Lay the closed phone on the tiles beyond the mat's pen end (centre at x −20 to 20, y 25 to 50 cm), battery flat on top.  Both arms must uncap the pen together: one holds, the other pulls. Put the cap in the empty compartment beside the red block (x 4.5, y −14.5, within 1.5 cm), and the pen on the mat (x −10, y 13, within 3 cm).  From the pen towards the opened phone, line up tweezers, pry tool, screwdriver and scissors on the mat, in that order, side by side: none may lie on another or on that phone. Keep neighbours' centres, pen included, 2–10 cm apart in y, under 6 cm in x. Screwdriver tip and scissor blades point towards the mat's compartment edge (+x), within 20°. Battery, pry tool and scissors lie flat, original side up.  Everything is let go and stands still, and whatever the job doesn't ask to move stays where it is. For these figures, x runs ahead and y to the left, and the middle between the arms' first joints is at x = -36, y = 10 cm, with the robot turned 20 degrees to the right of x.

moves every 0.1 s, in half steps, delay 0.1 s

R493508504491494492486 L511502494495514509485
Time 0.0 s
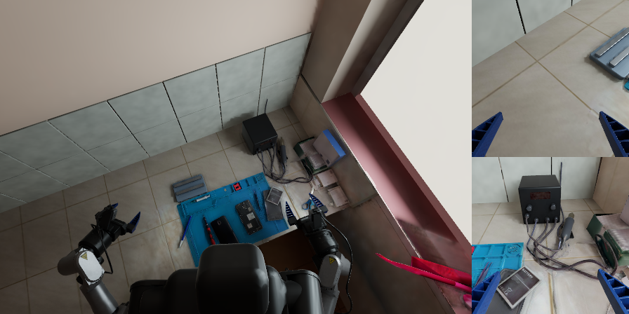C567 R563782325468528591594501533102e561767200 L383786315527559576594501466103e397768212

R486516509480486482486 L522504489491528518484
R479512512479482478492e586482525 L527504488491532520491e447454489
R479510512481482480500e584482532 L528506487489532522500e443444485
R476514509479480478500 L526512481487532521500
R479514512479482478500 L526508484488534520500
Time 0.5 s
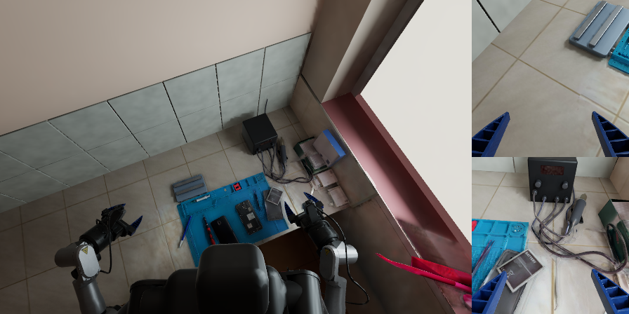C567 R560787326464548580590494544089e575765206 L389787313534569564582512444088e388760211

R479512512481482480500 L527506486489534522500e451444504
R479512512481482480500 L528504487489532522500e449434504
R480514511479482478500 L526510481488532523500
R479514512478482479500 L526508484489532522500
R480514514478482479500e564456587 L527506486489534522500e459436523
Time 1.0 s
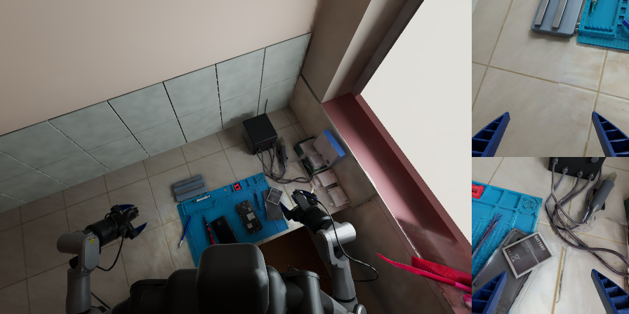C567 R555791328465569563581488558089e588762223 L395788309536581546559519421088e377748214

R483514514479482478500e564444587 L525504487489534522500e456424526
R485518510478482477500 L524508482487534521500
R482518510479482478500 L526508484488532520500
R482514512481482480500e525446596 L527504486489532522500e475430542
R485514513479484481500e522438593 L525504487489532522500e474416544
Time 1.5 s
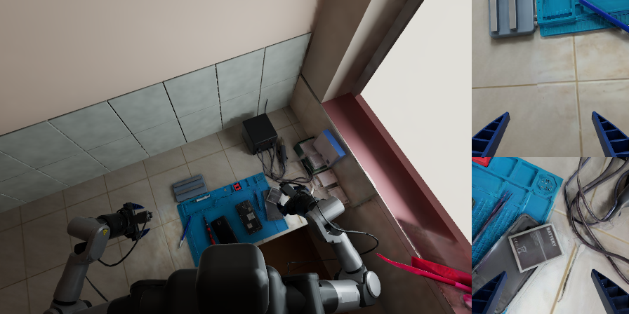C567 R551796331471586542569488572089e598752245 L402790305530591528530519406088e370734222

R496510508487490485500 L515504490493520514500
R494508508490490488500 L514504491495518512500
R491512505486488486500e497464562 L515504490493522514500e492438538
R489508509486490486500e498456564 L515502493493522514500e493430539
R495508509487492487500 L512502490493520514500
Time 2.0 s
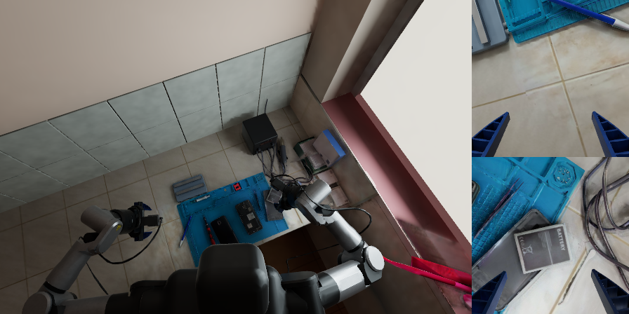C567 R548799332479594528559490580089e600742262 L406791303522596517508515401088e366719231

R492508506487490487500 L515502490495520512500
R489508506488490489500e484474547 L513502494495518512500
R489506506491492492500e489468540 L510500497496516511500e503480532
R498506507492494491500 L512500498496514508500e504480527
R497506505492494491500 L509500495496512508500
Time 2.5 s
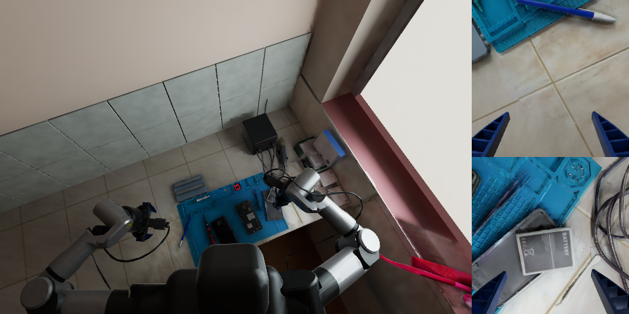C567 R546801334486598516552493585089e597736274 L409792301514599509491510401088e366713239

R494506505491494492500e485474533 L509500495496512508500
R495506504491494492500e487472531 L510500497498512507500
R499504506494494492500 L512500498498512507500e505492522
R498504504495496494500 L509500498497510505500e505484522
R495506504494496492500 L506500498498510507500
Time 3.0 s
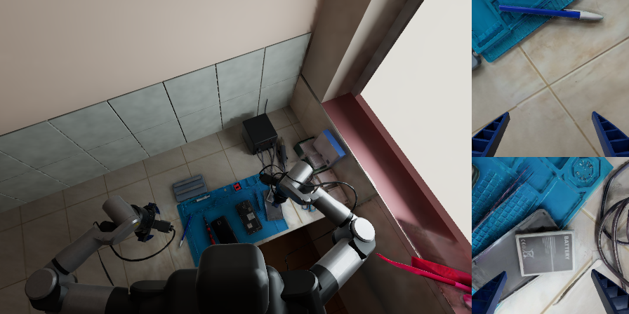C567 R545802335492599509548496588089e593731281 L412792300508600505480506402088e367714245

R497506503494494492500e483474527 L507502496498510507500
R495504504494494492500 L510502497497510505500
R498504504494494492500 L509500495495510507500e506492523
R494506502492494494500 L507500496496512508500e508486525
R497506503492496494500 L507500496498512507500
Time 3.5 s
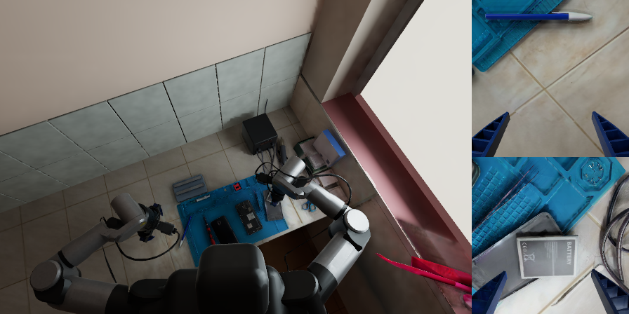C567 R544804335497600503543499590089e588728287 L414792298503600501472501404088e368714250

R498504504495496494500 L507500499498508504500
hold
Re499486506 Le500488503
Re501486502 Le500486500
R506498501
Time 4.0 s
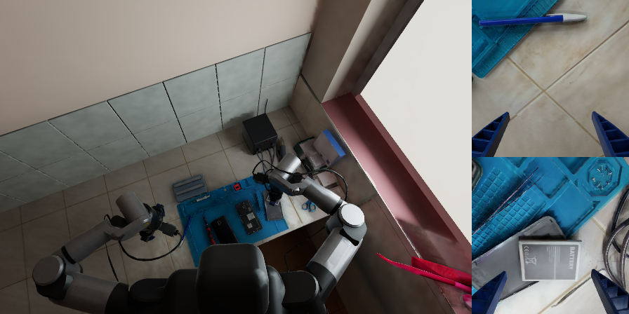C567 R543804336500600499541501591089e585725290 L415792298500600500467500406088e369714253

hold
hold
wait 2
R500506500
R498510501
R498512501
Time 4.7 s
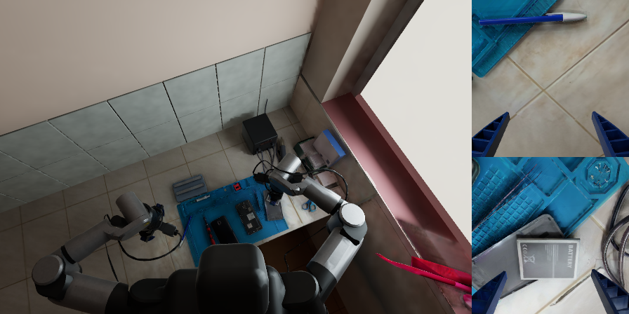C567 R543805336500600500541500591089e586724290 L415792298500600500467500406088e369713253

R499514498e499478506
R499514498e501470507
R508508504
R503508503
R501510502
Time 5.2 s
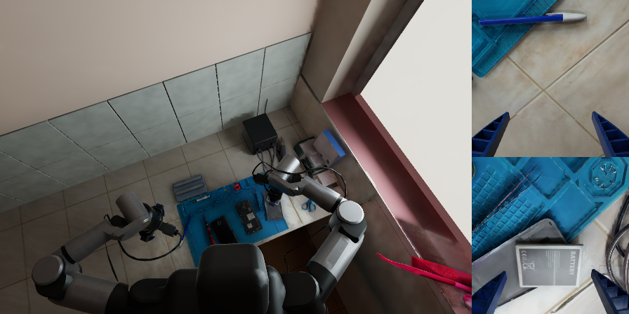C567 R543807336500600500541500591089e585721292 L414792298500600500467500406088e369713253

R500512500e497482505
R499514498e495478507
R505510503
R503510503
R500512500
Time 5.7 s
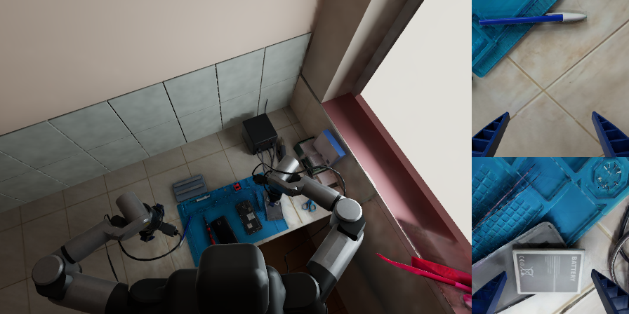C567 R543810336500600500541500591089e584719293 L414792298500600500467500406088e369713253

R499514498
R499512498e495486507
R500506500e497484505
R505500503
hold
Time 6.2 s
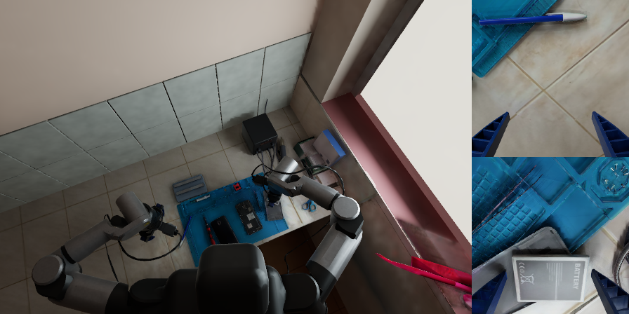C567 R542812336500600499541501591089e583718293 L414792298500600500467500406088e369713253

hold
hold
R503500500500500500460
R501500502500500500460
R500500500500500500460
R500500500500500500460
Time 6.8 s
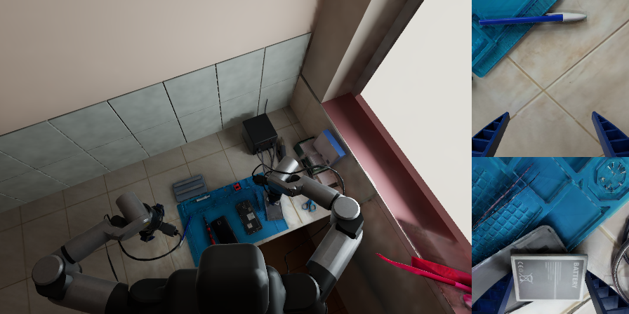C567 R543812336500600500541500591073e583718293 L414792298500600500467500406088e369713253

R499500498500500500460
R499500498500500500460
R500480500
R500460500
R473446486501484502490
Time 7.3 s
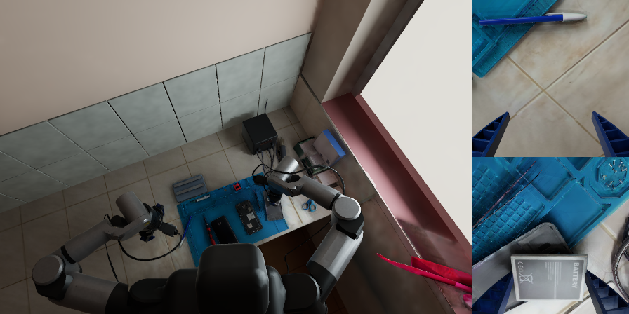C567 R543810335501600499542501591073e583716293 L414792298500600500467500406088e369713253

R448442468501468502490
R458464475501476502490
R485486494501492502490e495482504
Re497486503
hold
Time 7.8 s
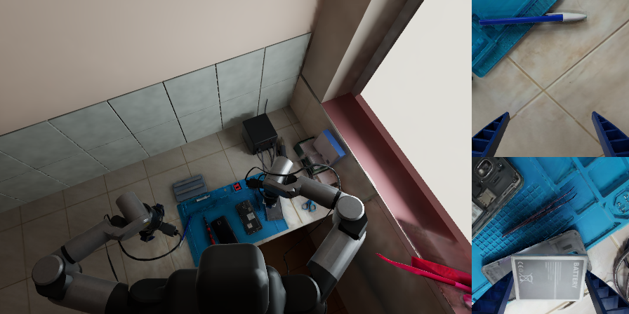C567 R536802331500600499529501596073e584711294 L414792298500600500467500406088e369713253

hold
hold
hold
R481502495500494500490e488502507
R430508478500478500490e462508523
R366514447498456501490e425514541
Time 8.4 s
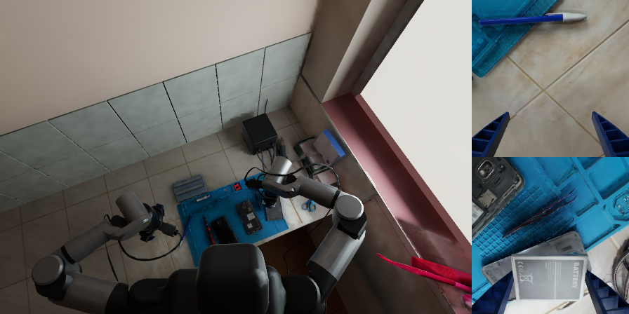C567 R534802331500600500525500597073e580711295 L415792298500600500467500406088e369713253

R325516413497438503490e396514550
R319514387500428503490e375512546
R336514370501428502490e367508534
R369512367502432499490e373504522
R409510386502444496490e394502510
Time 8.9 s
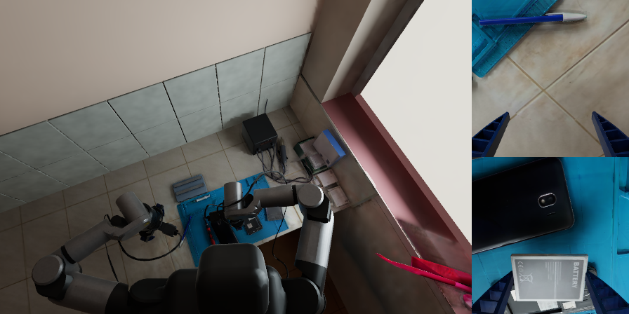C567 R494806306499600499471500596073e556714304 L415792298500600500467500406088e369713253

R449506425500464497490e432500502
R482502468502486499490e473500499
R496500493
hold
hold
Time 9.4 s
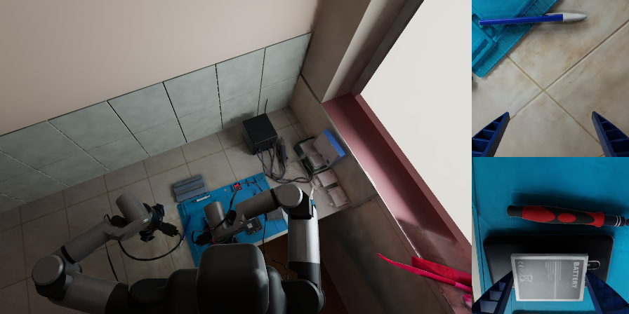C567 R484807294501600500452500588073e542714305 L415792298500600500467500406088e369713253

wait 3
R500506500
R500510500
R500512500
R499512498e488478502
R499512498498502501490e487474500
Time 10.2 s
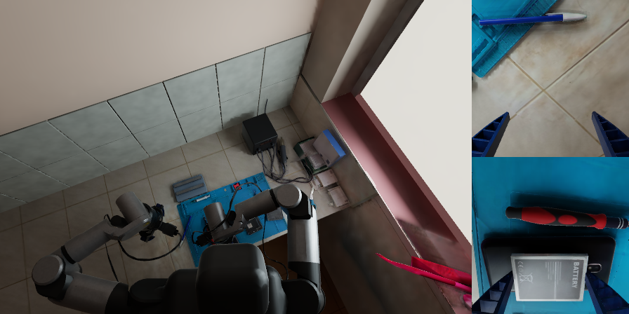C567 R484808293501600501452500588073e542715305 L415792298500600500467500406088e369713253

R502510506
R503510503
R501510502500502500490
R500510500
R500506500e492492499
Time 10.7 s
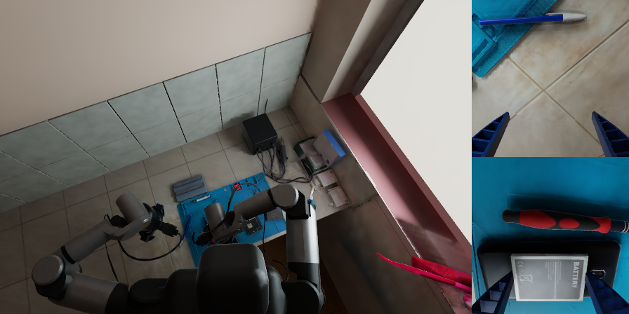C567 R484811293500600500453500588073e540712305 L415792298500600500467500406088e369713253

Re492490499
R500500500
hold
hold
hold
R500500500500500500514
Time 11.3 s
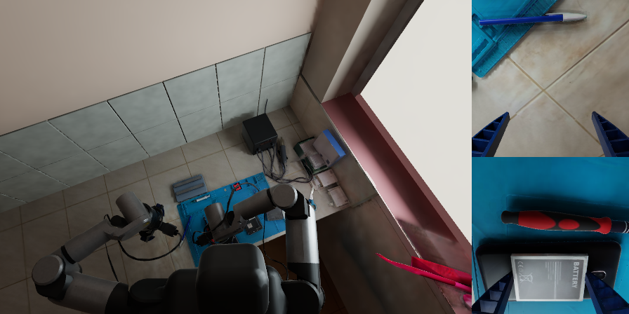C567 R484811293500600500453500588073e540711305 L415792298500600500467500406088e369713253

R500500500500500500513
R500500500500500500511
hold
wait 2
R500486500
R500472500
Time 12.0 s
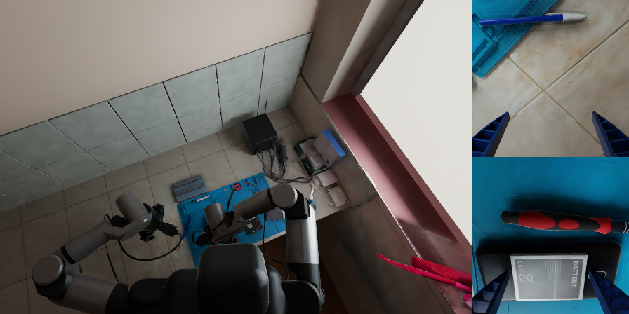C567 R484811293500600500453500588084e541710305 L415792298500600500467500406088e369713253

R519452510501492502493
R541438515501484502493
R552434522501482502500
R551434521501482502500e558436489
R530460514503490500500e531456490
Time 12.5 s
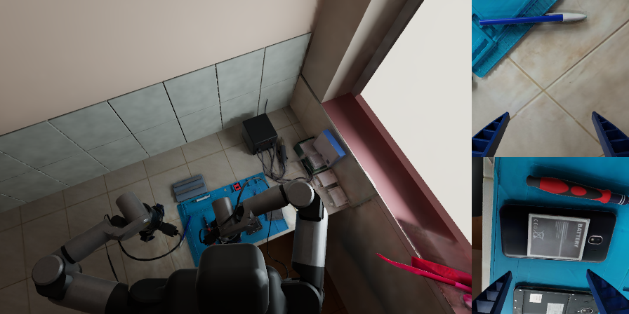C567 R492798295500600499443501582078e549702305 L415792298500600500467500406088e369713253

R509486508
R503498500
hold
hold
R500500503e503502500
R498500504498498501500e508506501
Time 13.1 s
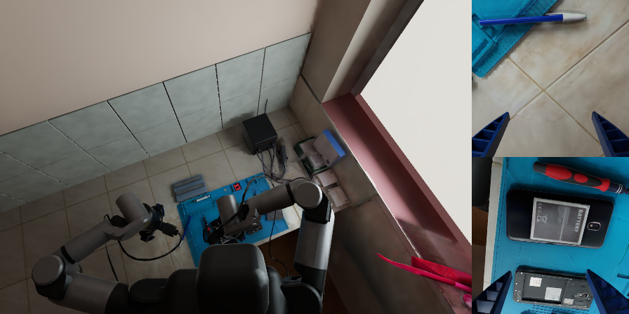C567 R495795296500600500441500581078e553697304 L415792298500600500467500406088e369713253

R495500507497496505500e516512500
R493498511496494508500e526518500
R494498515496492511500e533524499
R495500519495490512500e539530497
R500500526496490514500e545534494
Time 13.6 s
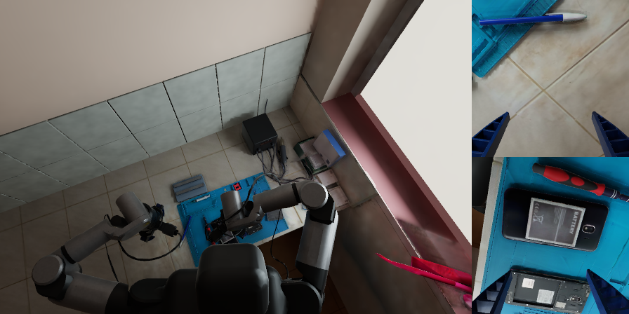C567 R494795299494600497435498576078e558701304 L415792298500600500467500406088e369713253

R505500532496490514500e549536491
R514502535499488514500e554538487
R520506540499488514500e557540481
R533508543500488513500e559542477
R545510548502490512500e561540470
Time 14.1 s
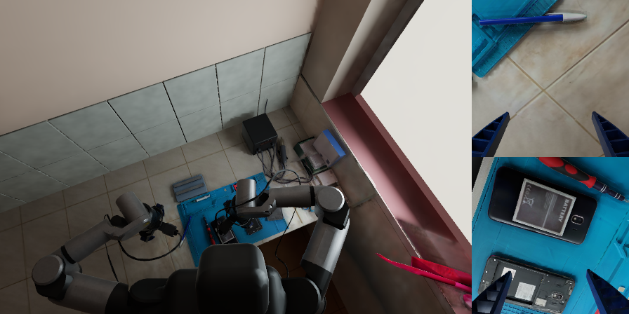C567 R497795307483598494426491567078e571710300 L415792298500600500467500406088e369713253

R559514550503490510500e563538466
R570518551505490506500e563534461
R583520548505490503500e560530456
R595522543507490502500e561526452
R607524539507490499500e560520448
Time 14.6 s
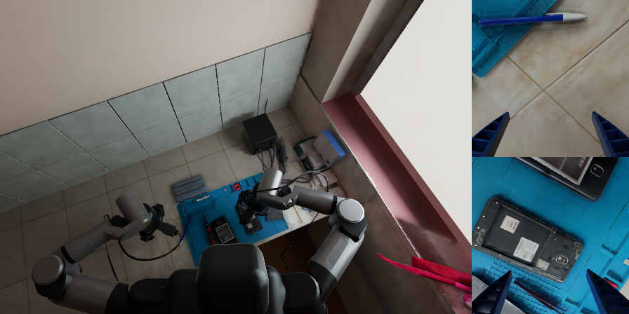C567 R513799319478597496418483555078e586718291 L415792298500600500467500406088e369713253

R616526531507490496500e555516447
R623524526506490492500e551510445
R626522515507490489500e545506448
R624518509507488489500e542500447
R625516501503488487500e537496451
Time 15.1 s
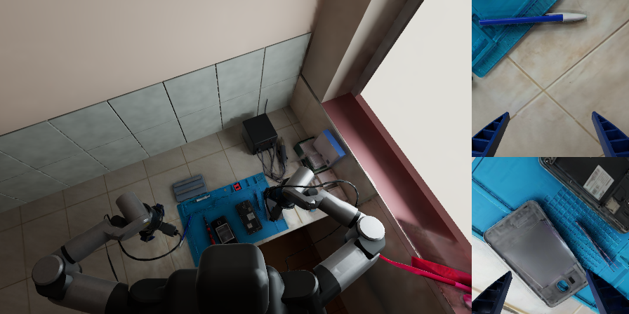C567 R543805326483599500411485543078e598721278 L415792298500600500467500406088e369713253

R621512499501488486500e531494456
R613508495503488487500e527490457
R603506490503490487500e525488461
R594504488500490487500e519488466
R576500489500492490500e515490474
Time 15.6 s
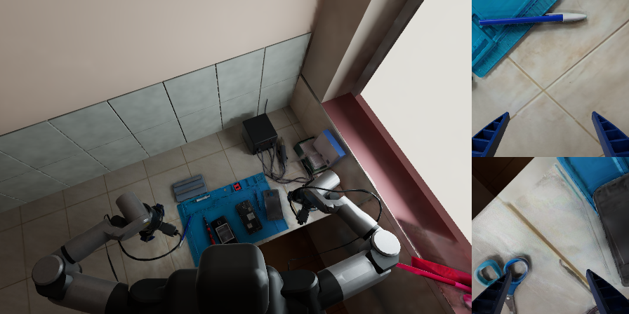C567 R570807325494600501405494530078e606719268 L415792298500600500467500406088e369713253

R562498490500494490500e511490478
R548498492499494493500e509492485
R527498496e505496491
R513498500e502498496
R504500499
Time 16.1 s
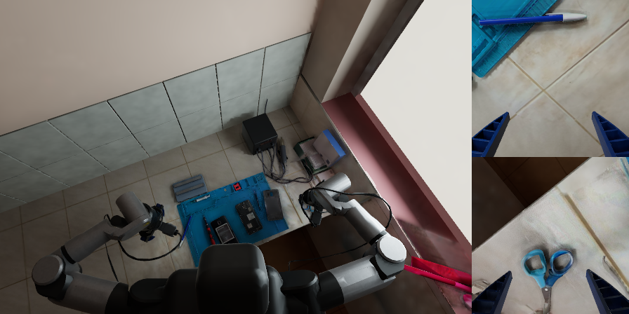C567 R582807323500600500403500525078e608718264 L415792298500600500467500406088e369713253

hold
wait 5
L508502501e501504504
L535510508501504494500e507516518
L572518516500512487500e516530539
L605524520499518483500e528542560
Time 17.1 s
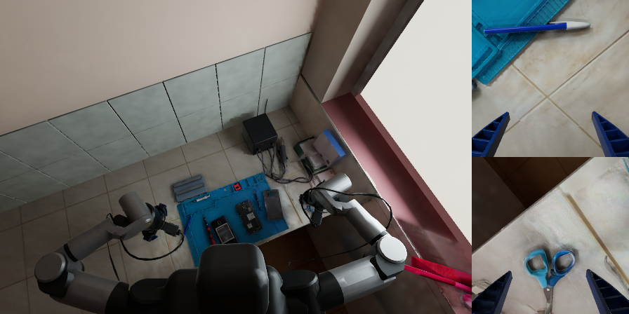C567 R582807323500600500403500526078e608717264 L417793299501600500466500406088e370714255

L633526520499524483500e545546580
L652524512499530483500e562540594
L662520501500536487500e581530602
L657520490501542494500e599518605
L646520479503546500500e614502601
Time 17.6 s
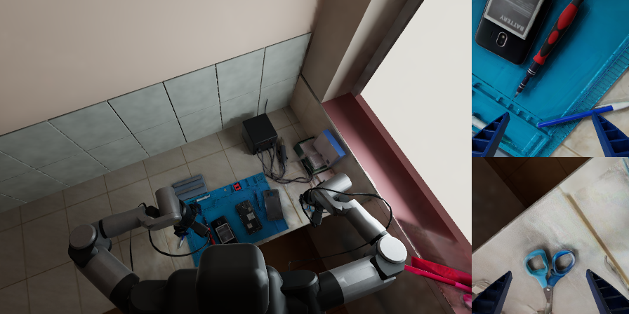C567 R582807323500600500403500525078e608717264 L455800301516599495443505418088e386724277

L625520472506546508500e622488589
L598522471509544514500e622478573
L574522473510538515500e615472555
L547520479511532517500e599470538
L530516486510526515500e576476523
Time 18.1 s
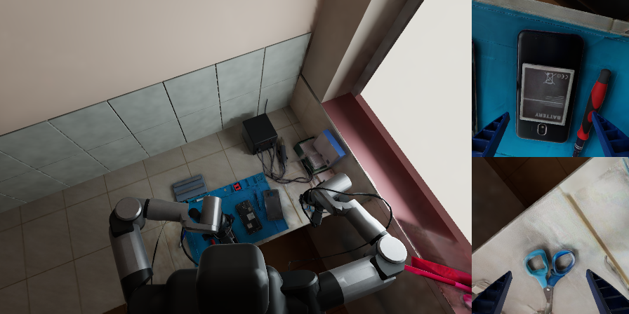C567 R582807323500600500403500525078e608717264 L481805295507600496419503441088e412722296

L516510494506516508500e546486512
L506504501503506503500e517494504
hold
hold
hold
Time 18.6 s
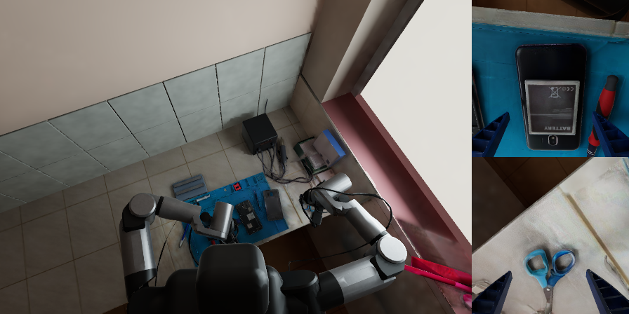C567 R582807323500600500403500525078e608717264 L485807293500600500412500452088e423718299

hold
L500504500
L499508498
L499510498
L500512497e510476502
L502512499e513472503
L497508503
L498508501
